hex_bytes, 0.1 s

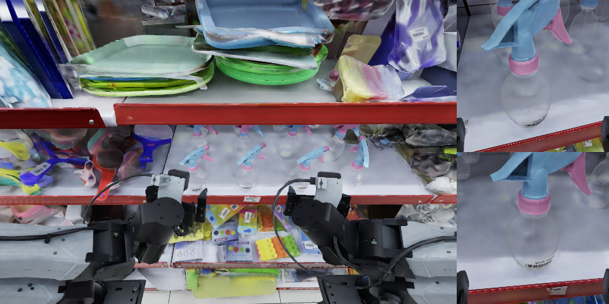R 216 453 297, 8 35 93, 100 -3 -8, 97. L -111 441 296, 20 32 92, 98 1 -22, 98. Camera 546, 0 71 70, 100 0 0

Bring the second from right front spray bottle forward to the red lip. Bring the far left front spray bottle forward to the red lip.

800800800800800800013800800800800800800007
